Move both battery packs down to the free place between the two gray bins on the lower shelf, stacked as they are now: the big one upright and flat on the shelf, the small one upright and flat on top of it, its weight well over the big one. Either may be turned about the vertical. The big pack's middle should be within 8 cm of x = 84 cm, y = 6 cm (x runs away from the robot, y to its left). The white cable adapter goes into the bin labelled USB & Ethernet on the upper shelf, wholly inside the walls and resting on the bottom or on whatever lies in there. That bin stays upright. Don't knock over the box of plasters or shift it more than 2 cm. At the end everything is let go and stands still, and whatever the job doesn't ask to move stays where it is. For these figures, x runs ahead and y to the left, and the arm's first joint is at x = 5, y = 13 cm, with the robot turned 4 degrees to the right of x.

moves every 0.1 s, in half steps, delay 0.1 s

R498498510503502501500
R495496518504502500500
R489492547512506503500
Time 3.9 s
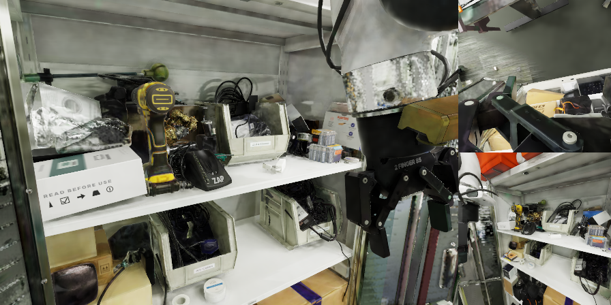C512 R556546324523597490406519472089e620466244

R484486574520512504500
R476480609529518504500
R469474632535522504500
R463472648537524504500
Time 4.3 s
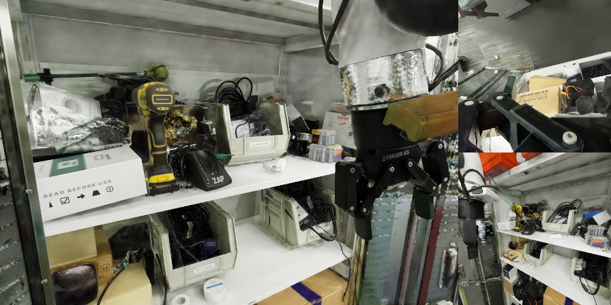C512 R554544334520598499404519478089e619466246

R458472655539524504500
R457472657540524505500
R456470660540526505500
R456470660540526505500
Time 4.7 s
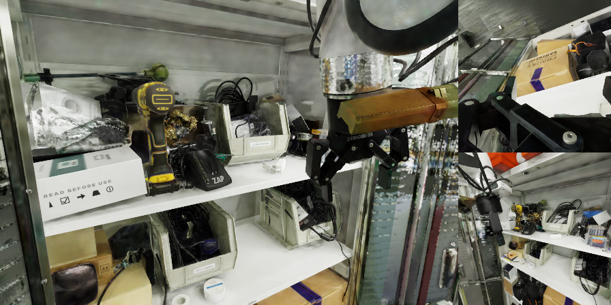C512 R550541352518597514402520491089e615465251

R454468661540526505500
R452470662541526507500
R452470662539524508500
R452470662539524508500
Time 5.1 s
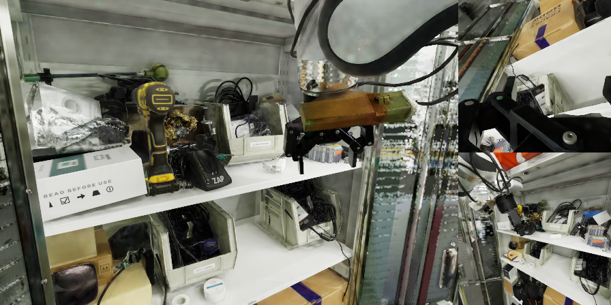C512 R545536377519592535402517509089e609464262

R453470663540524510500
R451470664540524510500
R450470663540524510500
R453474648536522510500
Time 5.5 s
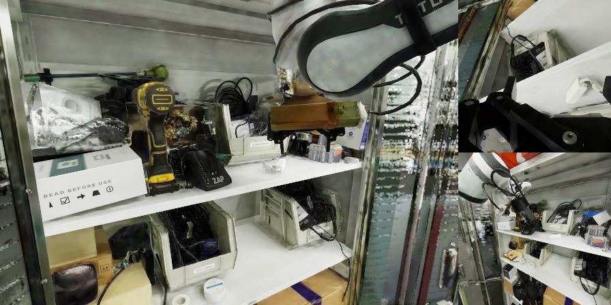C512 R541532396521584550403512521089e605464273

R456476636532520512500
R463482608525514510500
R468484583518510509500
R476486553511506506500
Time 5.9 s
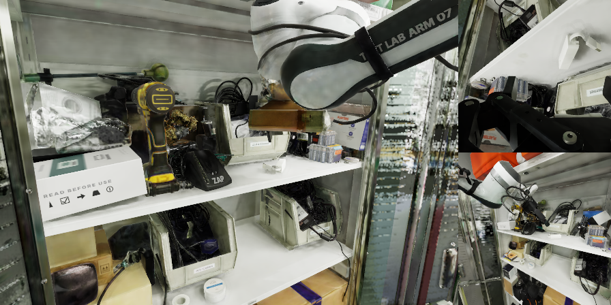C512 R536530416524575562406504533089e601468287

R480488534506504504500
R484488518
R488490512
R491492509
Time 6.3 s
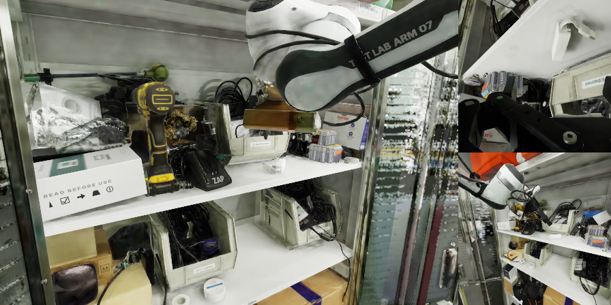C512 R535529420524574563406501534089e600469291

R493494508
R493494508
R494494507
R493504514503502501460
R494514520503502501460
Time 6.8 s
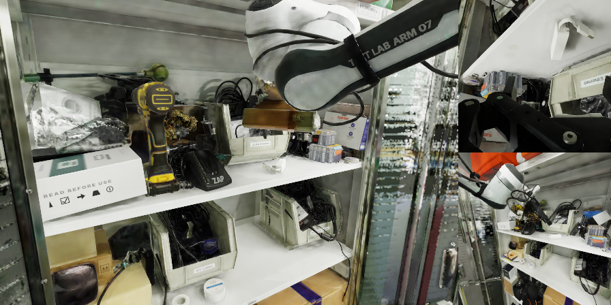C512 R534529420523574563406501534089e600469292

R494538534503500501460
R493558545503498501466
R491572555503498501477
R492578559503498501487
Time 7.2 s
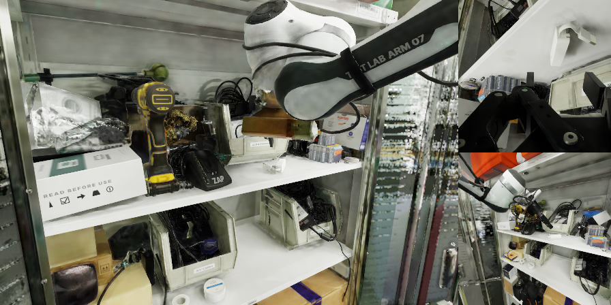C512 R534533422524574563406501534055e600470294

R493564552
R493548545
R495532540
R495522536
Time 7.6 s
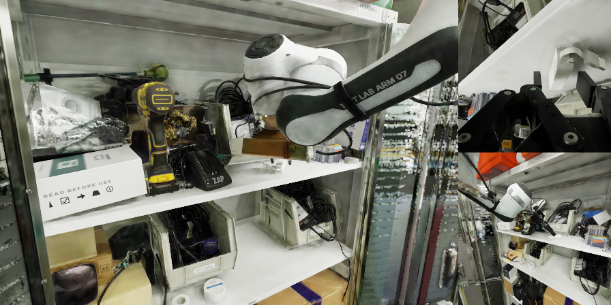C512 R535545428524574563406502534042e599473301

R496520533
R496520533
R495512527
R493506523
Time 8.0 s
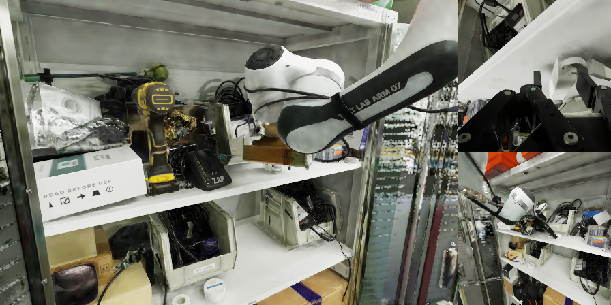C512 R536549431524574563406502534042e598475303

R491498519504498503460
R492494517504498503460
R494494516504498503460
R494496516504500503471
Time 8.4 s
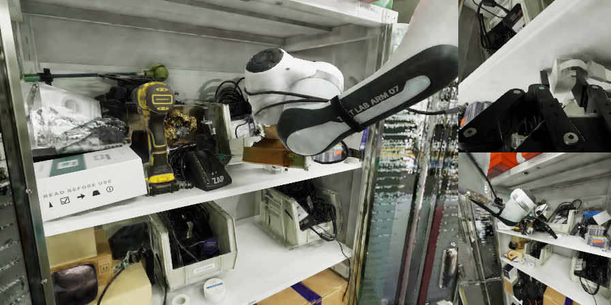C512 R535550432523574563406501533024e598476304

R496496515503500501481
R495496513503500501483
R495496513503500501483
R495496513503500501483
R495496513
R495496513
R495498513
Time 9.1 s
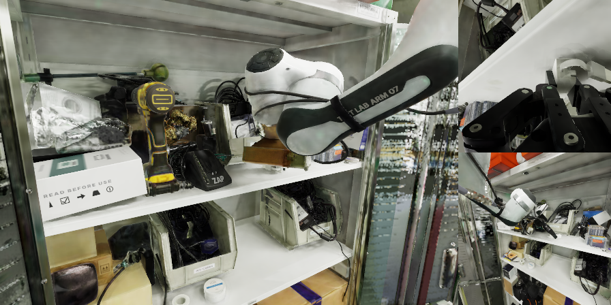C512 R535550432523574563406501533017e598476304

R496498511
R496486506
R496472502
R495436498501494502490
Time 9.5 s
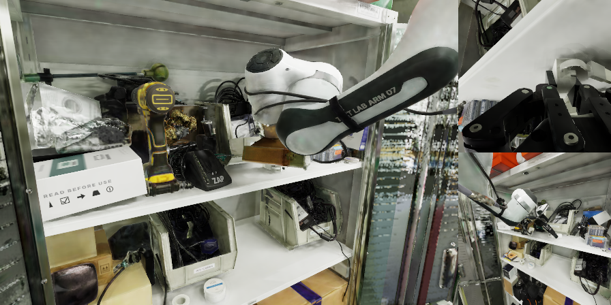C512 R535549433523573564406501534017e598476305

R497406493503488501490
R493402486502472499490
R492410479504458498490
R493434477504450498490
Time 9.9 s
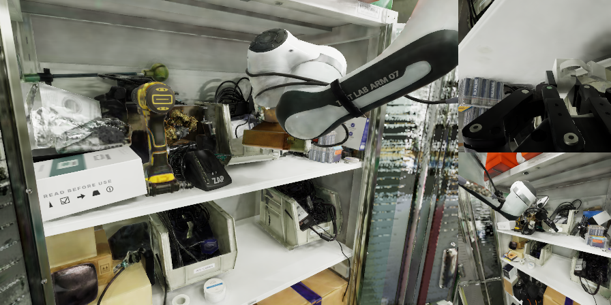C512 R533538435518571568404498527017e599474303

R500458471503446496490
R501472469505444496490
R500476467505444496490
R497474466507444497490
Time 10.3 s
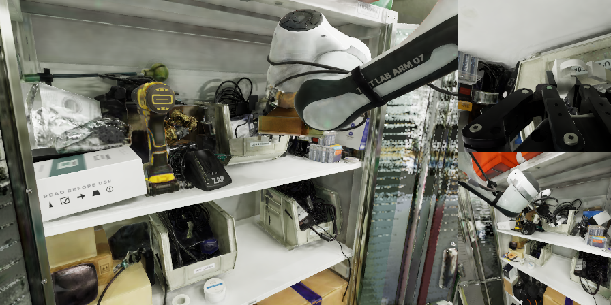C512 R530530435499569572400497501017e603471297

R495470467507444497490
R498472468509446496490
R499474470508448494490
R502480471508458494490
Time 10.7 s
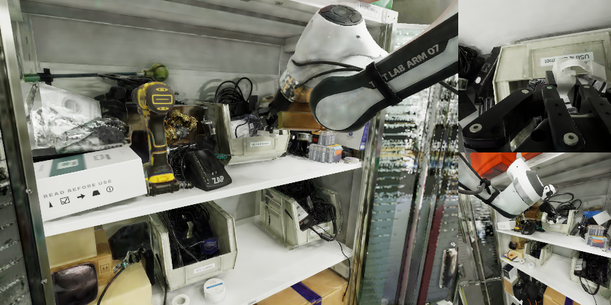C512 R527525434478566572404497474017e605469293

R502486472506466495490
R505492473505480496490
R507498477502488495490
R510500480502494495490
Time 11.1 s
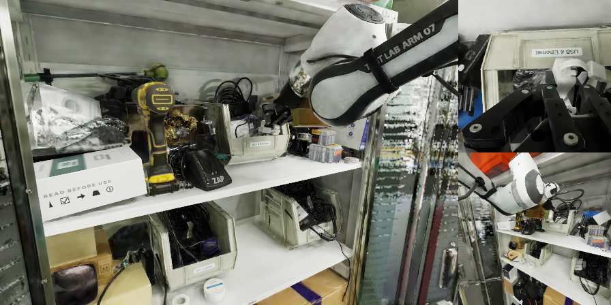C512 R526523433468564569409498460017e606468292

R510500480503496496490
R511500481
R511500481
R512500483
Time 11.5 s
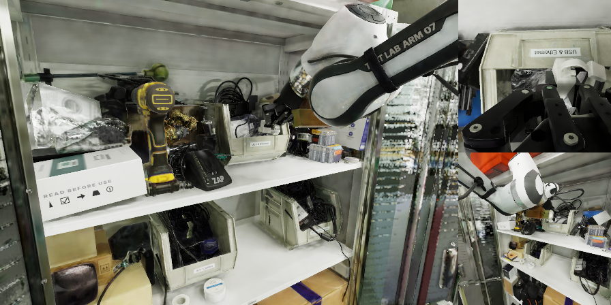C512 R526523432467564569409498458017e606468291

R512500483
R510500484
R504500494
R496500506
R479500536503494496490
R462500564504494498490
R445504590503494501490
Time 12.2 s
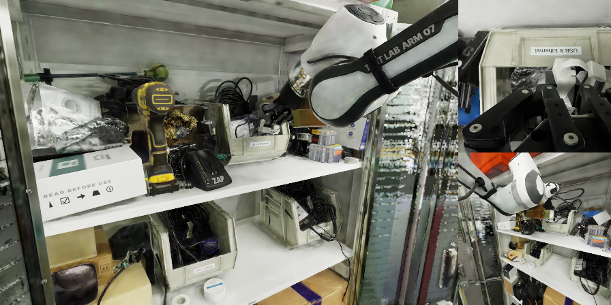C512 R525523434467563570410500457017e606469293

R435508606501494502490
R438514602
R444518593501496502490
R458526571
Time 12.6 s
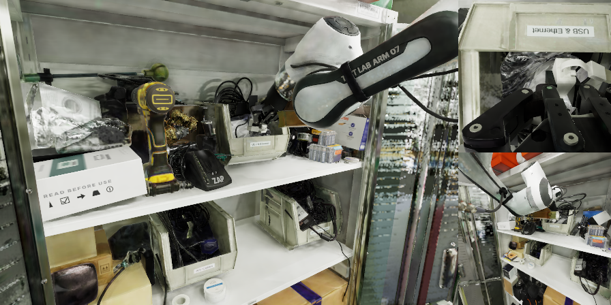C512 R518524446464562570411500454017e604475306

R470530549
R481532531
R487528519
R492514511
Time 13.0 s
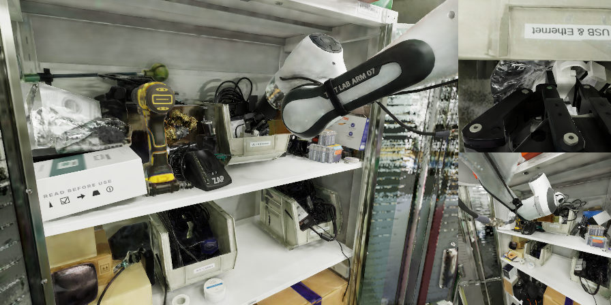C512 R514529453463562569412500453017e601481314

R494502505
R495496503
R496496502
R496496502
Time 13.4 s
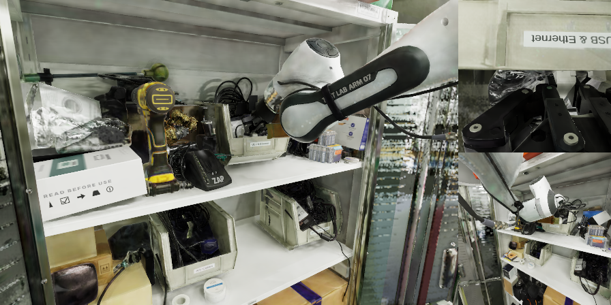C512 R514532454464563569412500453017e601482315

R496496502
R496496502
R496496502
R496496502
R496496502
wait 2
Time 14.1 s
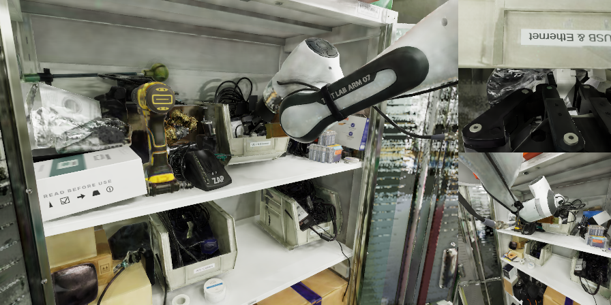C512 R513531454464562569411500454017e600482315

hold
hold
R500500500501500502514
R502500499500500500514
R502500499500500500514
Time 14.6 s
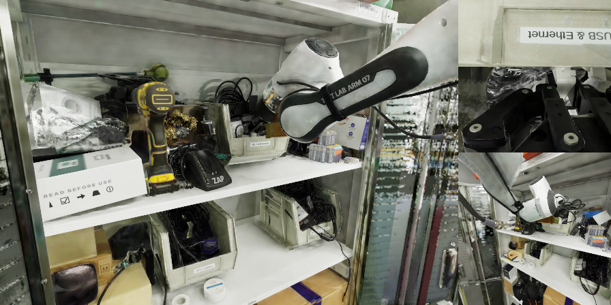C512 R513531454464562570411500454020e600483315

R502500499500500500507
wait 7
R506492490
R511484481
R524462458
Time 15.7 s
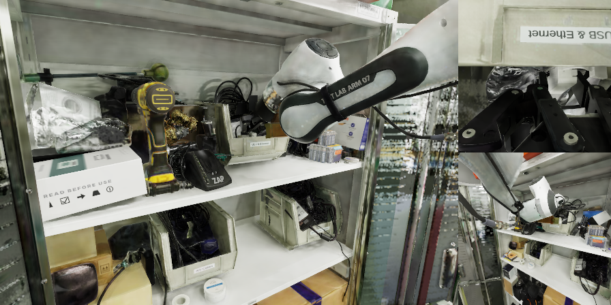C512 R513531454463561570411500454031e601482315

R537442434
R563436413499502494540
R586440400499504489540
R621468405502506477540
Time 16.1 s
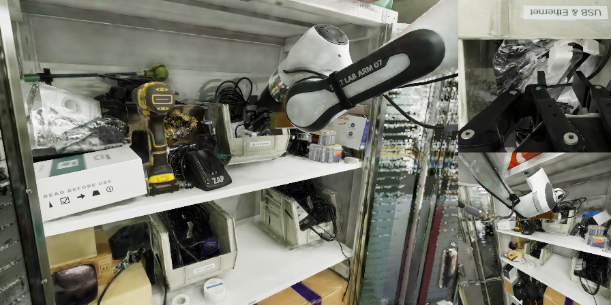C512 R516522450463560571411499455039e603478309

R647496413503508470540
R665520429503508463536
R674532442504508463526
R670544467504502463516
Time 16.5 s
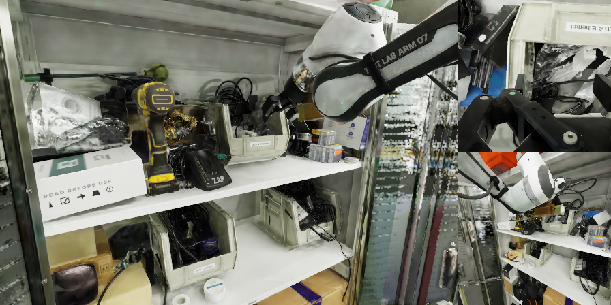C512 R534518442473561574409510459078e607470296

R663552485504494463507
R652562508503486463500
R643566521502482466500
R628564528500480471500
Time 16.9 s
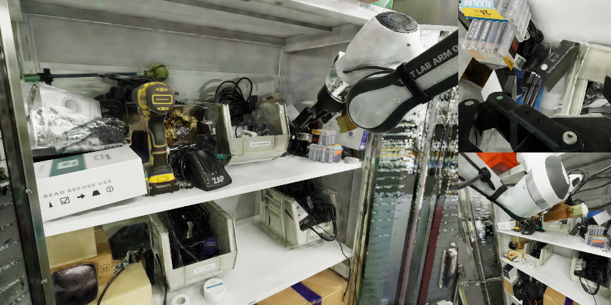C512 R558525443483563576413526459089e610468291

R612560531499480474500
R583550525499482478500
R557540517499486483500
R529526506499488489500
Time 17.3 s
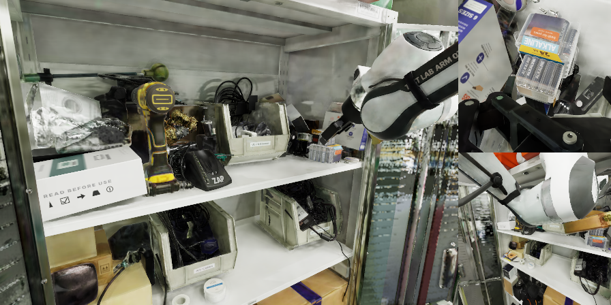C512 R574531448485564575419535454089e612468293

R511514499499492494500
R503508496500494496500
R499506494500494496500
R499506494
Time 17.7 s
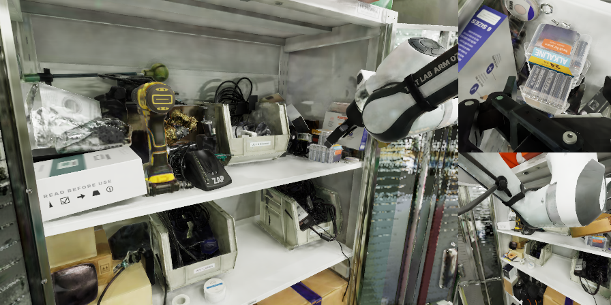C512 R578534450486565575421538452089e613469295

R499506494
R499506494
R499508494
R499508494
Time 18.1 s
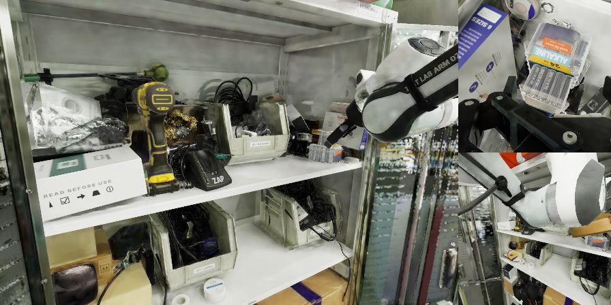C512 R578534450485565575422539451089e613469295

R502506495
R502506495
R502506495
R502506495
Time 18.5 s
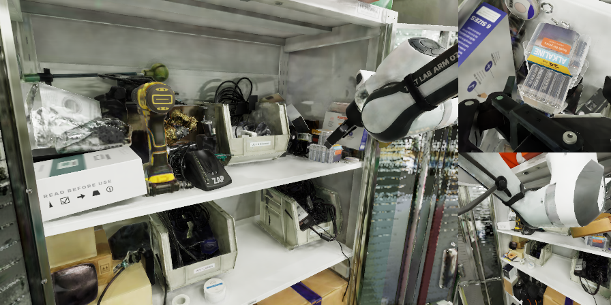C512 R578534450485565575423540450089e613469295

R502506495
R502506495
R502504495
R501502497
hold
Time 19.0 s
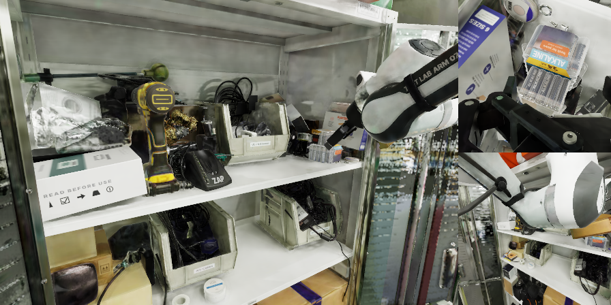C512 R578535449485565574423539450089e613469295

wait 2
R499506507
R499514516
R497528532
R496538548
R494542558501498502500
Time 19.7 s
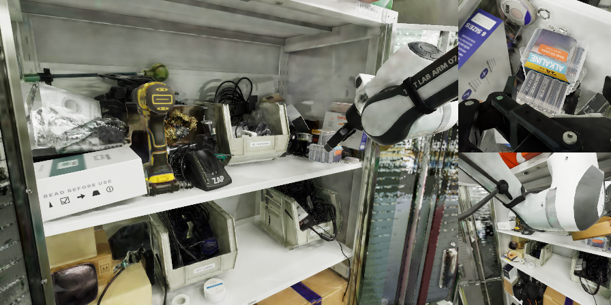C512 R578536450485566574423539449089e613469296

R491540562
R486532555
R486524546
R485516538
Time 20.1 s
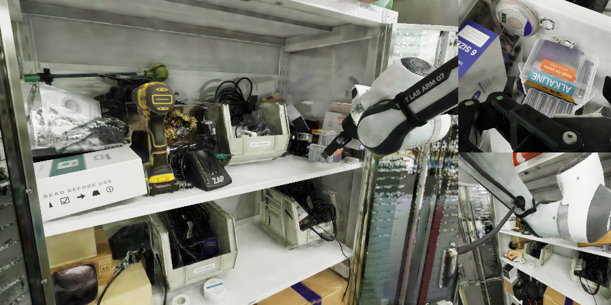C512 R578543456483566573424539448089e614473303

R482512533
R485506525
R487502519
R490500516
